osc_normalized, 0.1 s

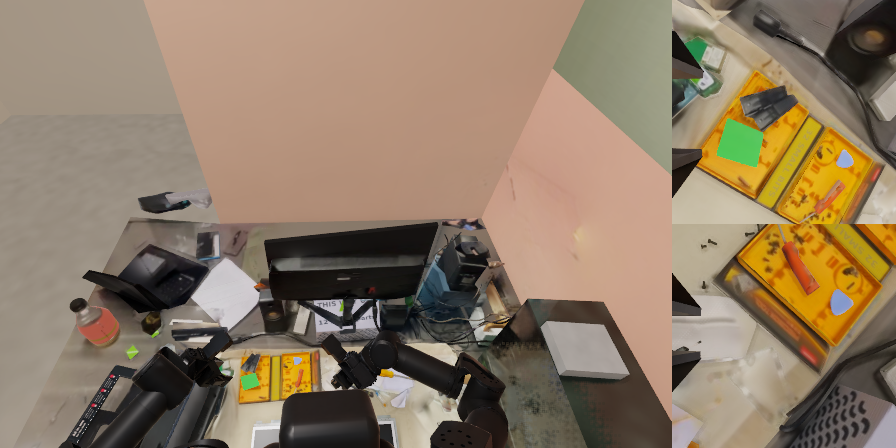R 333 -46 69, 18 27 -95, 69 -72 -7, 27. L 344 322 137, 23 -30 -92, -79 -61 0, 54. Camera -58 -2 1253, 68 -4 -73, -4 -100 2

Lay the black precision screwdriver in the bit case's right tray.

[-0.013, -0.076, -0.010, -0.023, -0.013, 0.144, 0.48, 0.000, 0.000, 0.000, 0.000, 0.000, 0.000, -0.02]
